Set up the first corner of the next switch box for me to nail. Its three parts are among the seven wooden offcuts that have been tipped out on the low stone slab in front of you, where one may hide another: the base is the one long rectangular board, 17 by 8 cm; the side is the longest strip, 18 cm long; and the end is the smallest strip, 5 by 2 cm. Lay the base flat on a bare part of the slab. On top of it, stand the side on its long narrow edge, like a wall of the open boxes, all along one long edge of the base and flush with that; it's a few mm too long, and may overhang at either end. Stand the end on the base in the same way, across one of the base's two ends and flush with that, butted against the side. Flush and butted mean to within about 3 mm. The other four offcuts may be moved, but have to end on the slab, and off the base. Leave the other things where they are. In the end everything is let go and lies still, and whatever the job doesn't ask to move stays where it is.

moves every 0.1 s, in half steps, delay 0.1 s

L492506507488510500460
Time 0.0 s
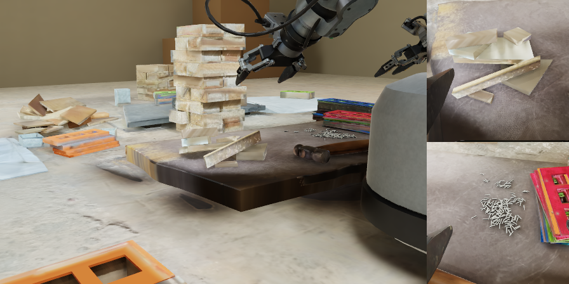C513 R608520529446560559573498569102e711440427 L520519472465559573590500544101e582443340

L482510515478518499460
L468498527477522500460
L471498530477524500468e387534520
L469500529477524500480e376530525
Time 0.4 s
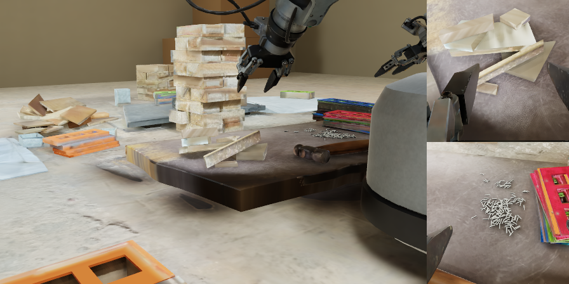C513 R608520529446560559573498569102e711440427 L517522473475571565595505532056e567446342

L474504529476524498490
L472508528474524497500
L467514518472528500500e222390576
L465514517473528498500e290394598
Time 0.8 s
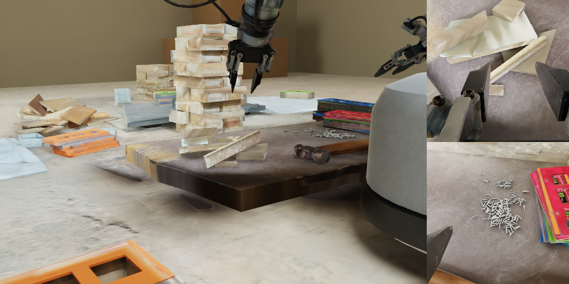C513 R608520529446560559573498569102e711440427 L513523479489583555599504514041e525440350

L462514517473526498500
L457514521476526498500
L456514523477526496500
L452514523478526494500
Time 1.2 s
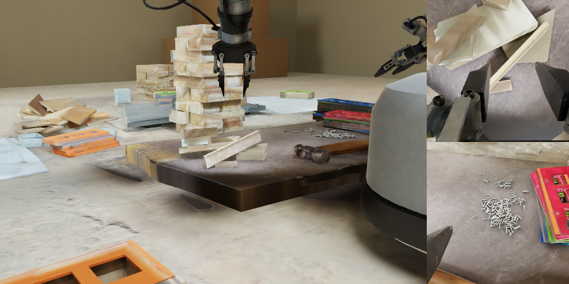C513 R608520529446560559573498569102e711440427 L509526483502592540600500494041e492422371

L449514524477528491500e436428613
L438516526480528491500e455450606
L436514530483528493500
L441518526487528490500
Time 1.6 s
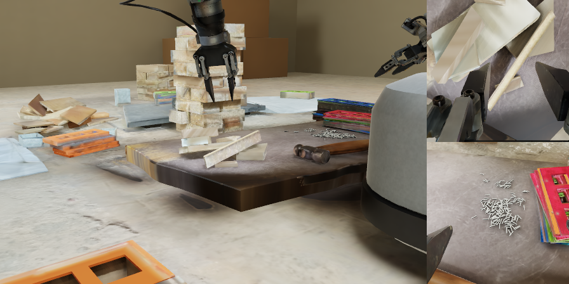C513 R608520529446560559573498569102e711440427 L502529488518595524596489473041e481412392

L449516528491528488500
L445520526493526489500
L447520527494528490500e499496592
L461514515496514495500e500492560
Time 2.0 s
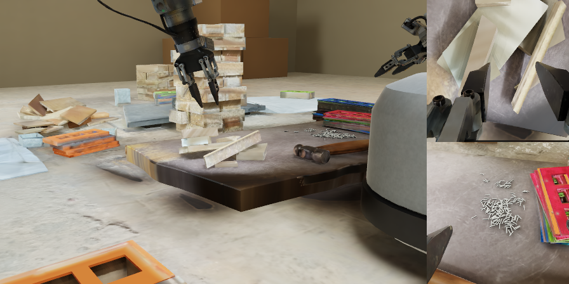C513 R608520529446560559573498569102e711440427 L496533493532594513585477452041e479411408

L461514512499512497500
L475518511501520494500
L473520514500518496500
L478514506499508497500
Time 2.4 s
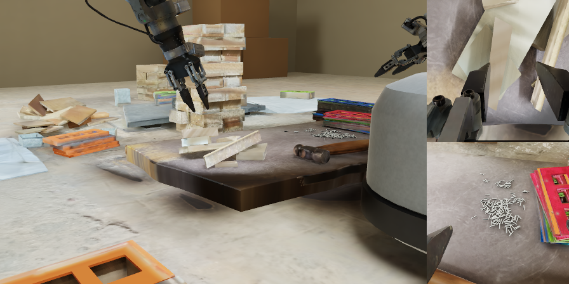C513 R608520529446560559573498569102e711440427 L491536497538592508577474441041e480412419

L487516499499506497500
L496518495500510496500
L499518497499512497500
L498518496499510497500
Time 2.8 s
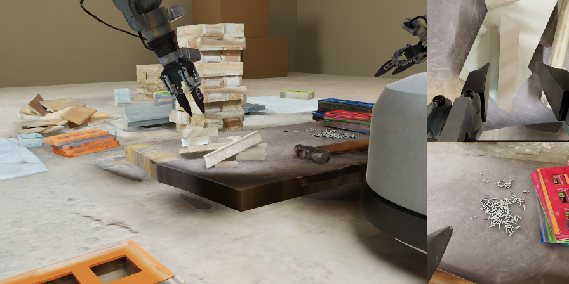C513 R608520529446560559573498569102e711440427 L489538498541591506571472435041e482415425

L499516497500510496500
L498518496499510497500
L497512498
L498504496
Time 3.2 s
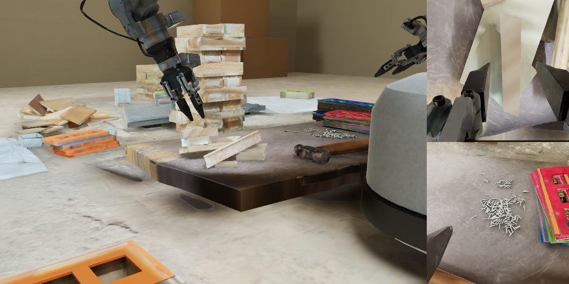C513 R608520529446560559573498569102e711440427 L489541498543590504566471430041e483417429

L499502495
L500502496
hold
L499502497
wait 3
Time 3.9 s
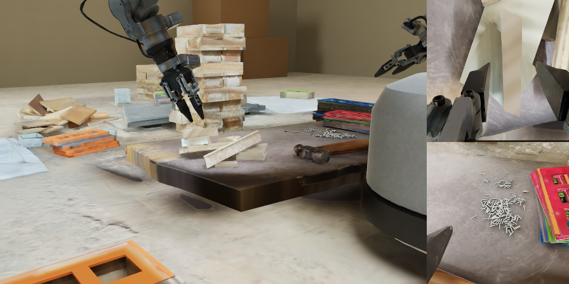C513 R608520529446560559573498569102e711440427 L489542498543590503566471430041e484418430

hold
L504512498
L506520497
L508524498
L505518499
L504514500
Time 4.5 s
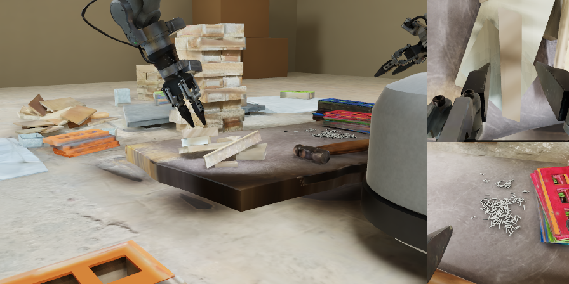C513 R608520529446560559573498569102e711440427 L490545496543590503565471430041e484420430

L503514502
L505514503
L504514500
L503510502
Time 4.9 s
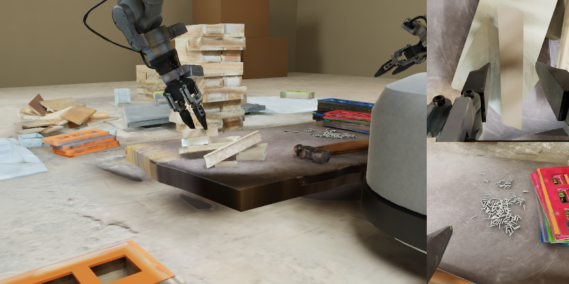C513 R608520529446560559573498569102e711440427 L491548496543590503565471430041e485421431

L501506503
L500502504
hold
L502500504
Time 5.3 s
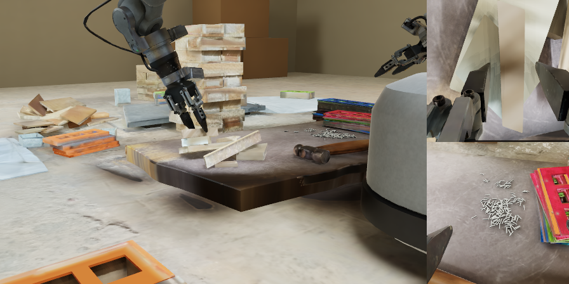C513 R608520529446560559573498569102e711440427 L491549496543590503565471430041e485422431

L502500504
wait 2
L502498501502500501494
L502498501502500501494
L498498499500500500487
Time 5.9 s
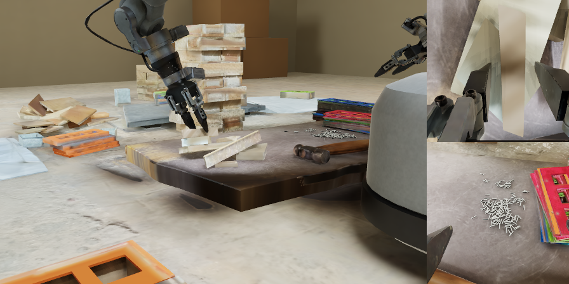C513 R608520529446560559573498569102e711440427 L492549496543590503566471430038e485422431

L496500500500500500487
L496500500500500500487
L499500502500500500487
L502500501500500500487
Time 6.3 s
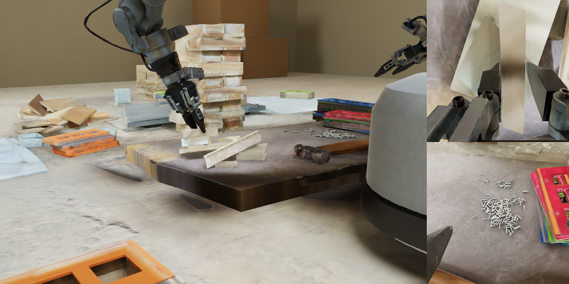C513 R608520529446560559573498569102e711440427 L491549496543590503566471430022e485422431

L502500501500500500489
L500500500500500500494
L500500500500500500494
L499486502500500500494
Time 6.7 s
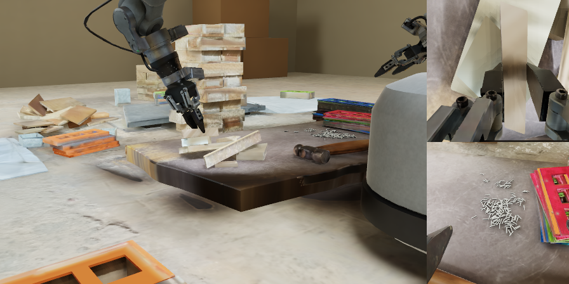C513 R608520529446560559573498569102e711440427 L491549496543590503566471430020e485421430

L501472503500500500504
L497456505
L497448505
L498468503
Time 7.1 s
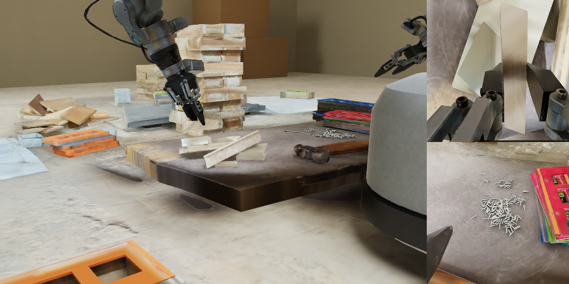C513 R608520529446560559573498569102e711440427 L491543497543590503566471431020e484418429

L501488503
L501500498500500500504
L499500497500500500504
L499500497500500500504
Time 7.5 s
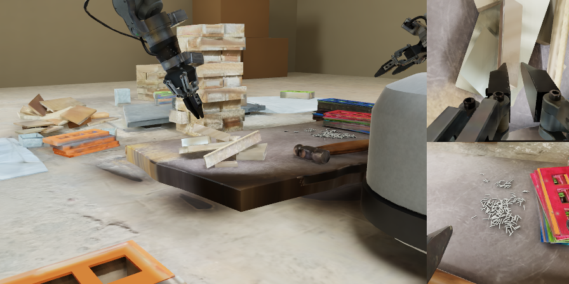C513 R608520529446560559573498569102e711440427 L491540498543590504566471430012e483416428

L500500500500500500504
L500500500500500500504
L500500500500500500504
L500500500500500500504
